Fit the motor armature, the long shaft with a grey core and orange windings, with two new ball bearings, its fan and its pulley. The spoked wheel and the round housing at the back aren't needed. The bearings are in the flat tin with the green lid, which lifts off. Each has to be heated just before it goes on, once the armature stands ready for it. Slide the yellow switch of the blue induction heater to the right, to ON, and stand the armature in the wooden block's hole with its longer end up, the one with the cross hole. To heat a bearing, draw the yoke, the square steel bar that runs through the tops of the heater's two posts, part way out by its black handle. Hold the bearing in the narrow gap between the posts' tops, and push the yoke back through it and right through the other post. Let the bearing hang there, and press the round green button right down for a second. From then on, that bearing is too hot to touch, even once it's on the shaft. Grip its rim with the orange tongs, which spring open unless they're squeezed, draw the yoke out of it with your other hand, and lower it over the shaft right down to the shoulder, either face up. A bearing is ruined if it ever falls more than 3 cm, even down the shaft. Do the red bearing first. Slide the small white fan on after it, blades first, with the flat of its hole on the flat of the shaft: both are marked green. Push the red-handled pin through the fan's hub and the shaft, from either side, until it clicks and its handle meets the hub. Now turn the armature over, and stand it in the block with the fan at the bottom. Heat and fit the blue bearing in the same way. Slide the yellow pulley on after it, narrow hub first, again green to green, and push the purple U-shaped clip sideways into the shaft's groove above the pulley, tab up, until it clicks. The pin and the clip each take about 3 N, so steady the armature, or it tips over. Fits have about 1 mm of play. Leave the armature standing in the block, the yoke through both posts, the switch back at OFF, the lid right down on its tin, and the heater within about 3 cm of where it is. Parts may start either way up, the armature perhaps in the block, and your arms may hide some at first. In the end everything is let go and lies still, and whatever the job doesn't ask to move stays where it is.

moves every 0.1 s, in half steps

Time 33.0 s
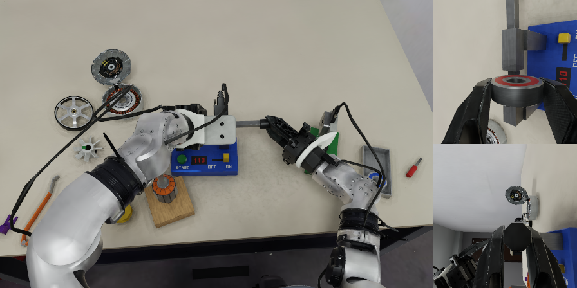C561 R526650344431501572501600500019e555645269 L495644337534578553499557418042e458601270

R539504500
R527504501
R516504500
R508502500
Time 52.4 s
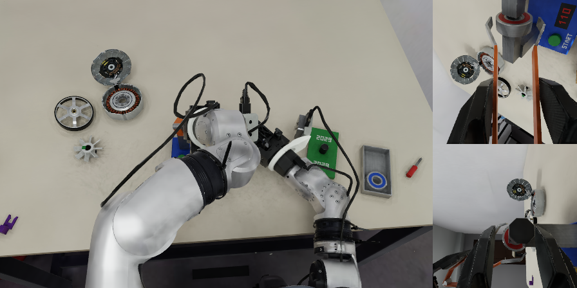C561 R512649343432500573500600500037e547648266 L488637332469579552501555417037e479591272

R489508510 L503516513
R495506505 L500510506
R498502501501500498478 L499504502
R498502499501500498478 L500504500
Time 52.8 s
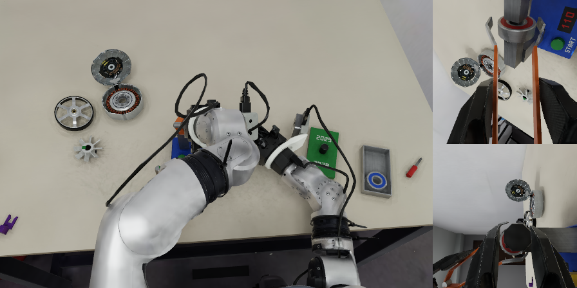C561 R511650344432501574500600499024e547648267 L488638333469579553501556417037e480593273

R498500499501500498487 L500504500
L500504500
L500504500
hold
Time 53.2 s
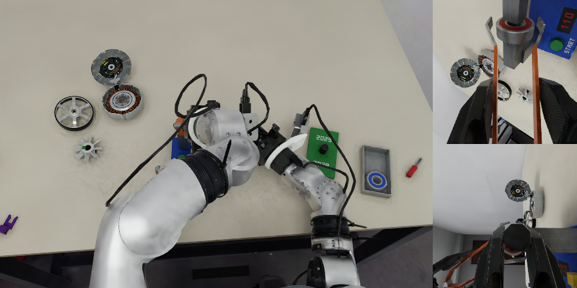C561 R511650344432501574500600499019e547648267 L488639333470579553501555417037e480593273

R498502499500500500506
hold
hold
hold
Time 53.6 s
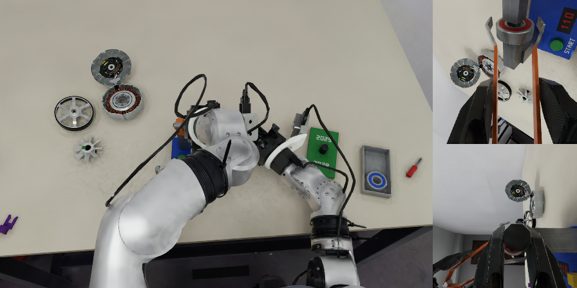C561 R511650344432500574500600500019e547648267 L488639333470579553501555417037e480593273

hold
hold
hold
L498500499
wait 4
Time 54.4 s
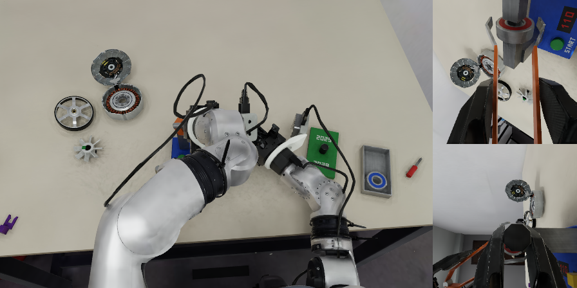C561 R511650344432500574500600500019e547648267 L488639333470579553501555417037e480593273

L500500500500500500463
L500500500500500500463
L500500500500500500471
L500500500500500500471
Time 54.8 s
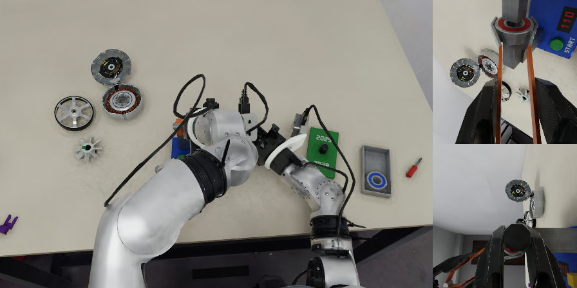C561 R511650344432500574500600500019e547648267 L488639333470580552501555417030e480593273

L500500500500500500471
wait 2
L500498500
R512500501
R525500500
R537500499
R547500502
R551502501
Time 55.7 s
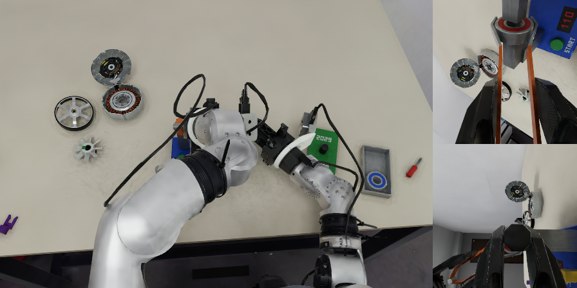C561 R516650344431501573501600500019e550647267 L488639333470579553501555417030e480593273

R549502500
R549502500
R549502500
R549502500
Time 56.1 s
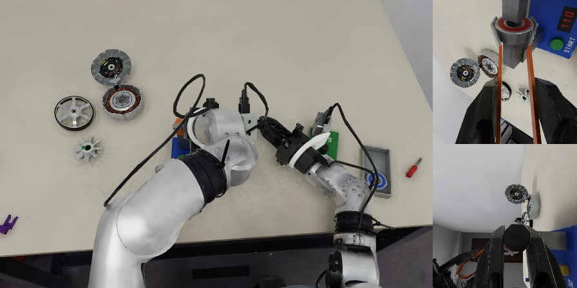C561 R523650344431501573501600500019e555646268 L488639333470580552501555417030e480593273

R551502501
R549502500
R545502501e514492504
R531502502e504498501
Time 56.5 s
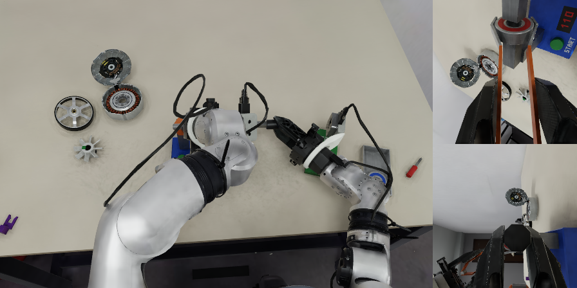C561 R529650344431501573500600499019e558644269 L488639333470580552501555417030e480593273

R520500501
R512500501
R510500501
R508500502
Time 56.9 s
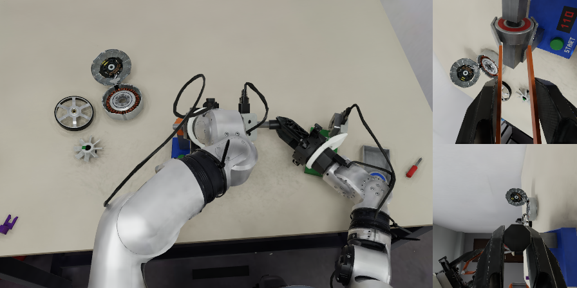C561 R530650344431500573500600499019e558644269 L488639333470580552501555417030e480593273

R508500502
R506500502
R506500502
R504500501
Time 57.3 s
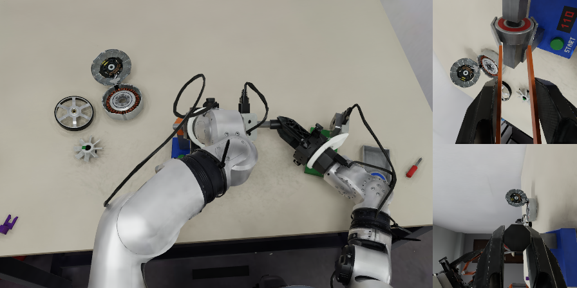C561 R531650344432501573500600499019e558644269 L488639333470580552501555417030e480592273

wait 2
L501488498
L502476494
L500466492
L501464488
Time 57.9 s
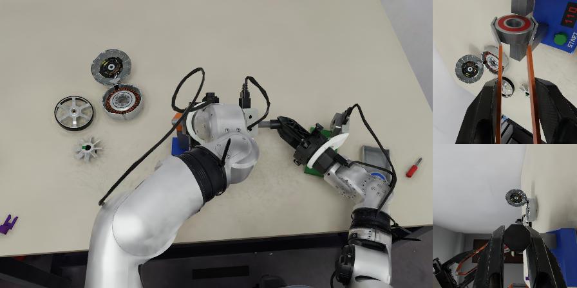C561 R531650344432501573500600499019e558644269 L488634333469579553501556417030e479589272

L502462486
L500460484497500497490
L493464478498500483490
L486466474499500471490
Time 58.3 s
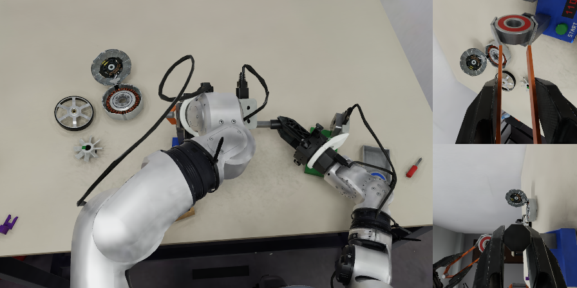C561 R531650344432501573500600499019e558644269 L485626330472580553505556417030e474584269

L481466460501500449490
L482462450501502434490
L479468439502502422490
L486476434503506418490
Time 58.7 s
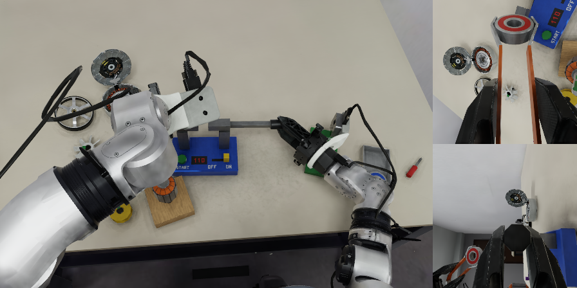C561 R531650344432501573500600499019e558644269 L476620322502585553531550419030e454583261

R494500500 L490486435506506415490
R485500500 L492488436508508415490
R477500500 L493498438510508414490
R471500499 L493502440514508413490e438572389
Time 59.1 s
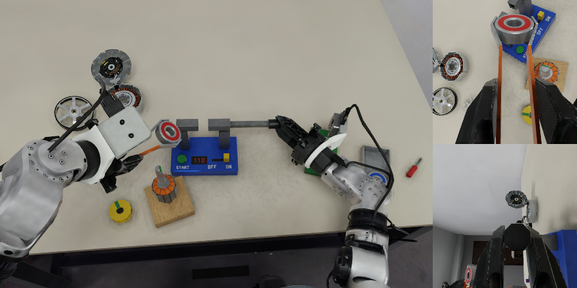C561 R529650345433500574500600499019e557644269 L468623310539574554556528422030e435593244

R469500498 L494512443516508415490e460560391
R469500498 L493506449519508418490
R469500498 L500498461522508431490
R469500498 L501500473521506443490
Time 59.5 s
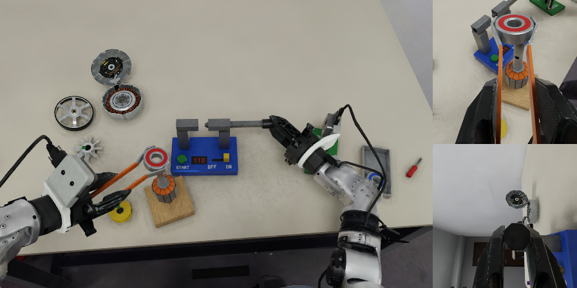C561 R526650345433500575499600499019e554645268 L464631301566549557564504423030e431601228

R468498498 L505500489517504465490
R466498497 L505506495509504480490
R472496497 L506508500507502489490
R480498497 L509516498504502493490
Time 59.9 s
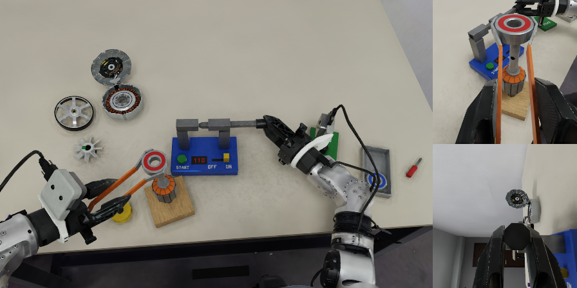C561 R524650345434500575499600499019e552646268 L464633300571539559563501423030e431603226

R485498496 L507510498
R485498496 L506500500
R485498496 L506494502
R485498496 L506494500
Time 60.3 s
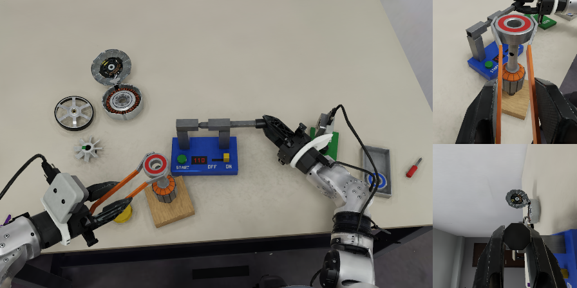C561 R523650345434500575500600499019e552646268 L464635299572538558563501422030e430604226

R486498496 L506494500
R490498497 L506494500
R490498497 L504492501
R492498498 L504492501
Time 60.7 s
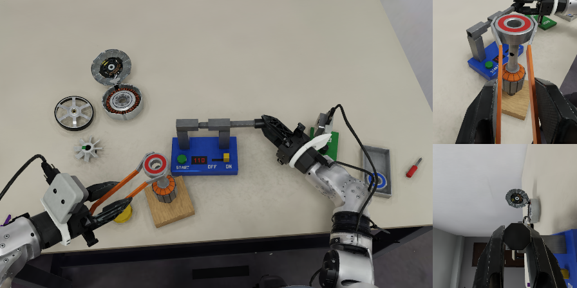C561 R523650345434500575500600499019e552646268 L464634300572538559563501423030e430604226

R495498497 L504494501
R495498497
R497498497
hold
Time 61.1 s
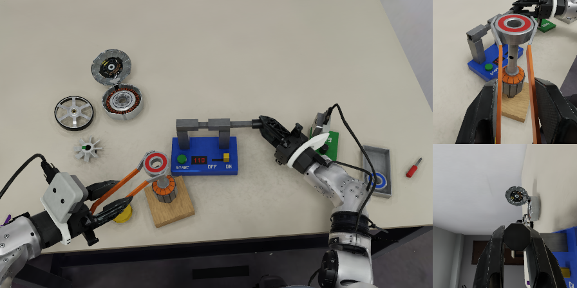C561 R522650345432501574500600499019e552646268 L464634300572537559563501422030e430604226

hold
hold
R504500501
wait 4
R494500500500504500500 L500504500
R483502502 L502506501
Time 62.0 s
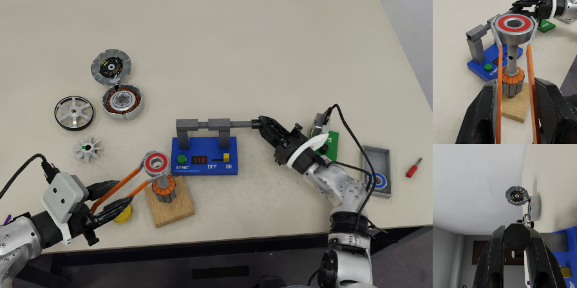C561 R521650344433500574500600499019e551647268 L464634300572536559563500422030e430604226

R473500501 L500510500
R468500502 L500512500
R465500501 L498518499
R465500501 L498522499
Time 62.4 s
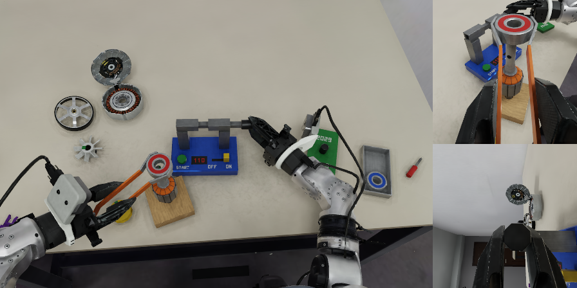C561 R515650344433500575499600499019e547648267 L465635300573536559563500422030e430605227

R465500499 L496528499
R467500500 L496534499
R479500501 L496536499
R489500501 L498536499
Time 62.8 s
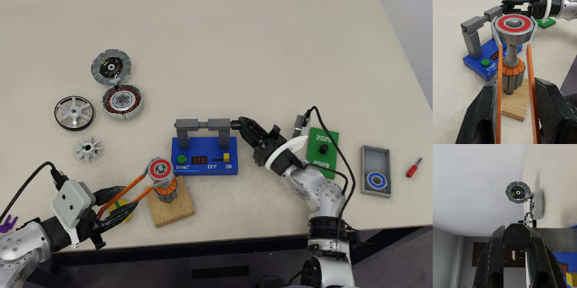C561 R511650344434500575500600500019e545648266 L465640300573536559563500422030e430608228

R493500502 L498534499
R496498501 L499536498
R496500501500500500517 L497536497
R496500501500500500517 L497536497
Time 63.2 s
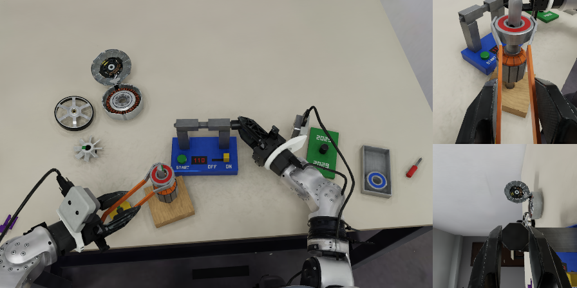C561 R511651344433501574501600499029e545648266 L465646300572536559563500423030e431611228

R498498501502500501511 L496534499
R499496502 L497532497
R499496502 L499524498
L499514498
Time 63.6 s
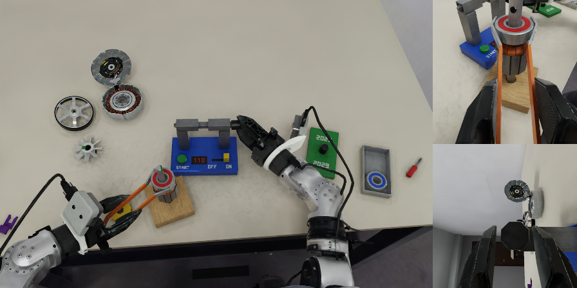C561 R510650344433501574501600500035e545648266 L465650300572536559563500423030e431614229

R511498490 L499506498
R520500478 L499506498
R527498468 L499506498
R529494466 L499506498
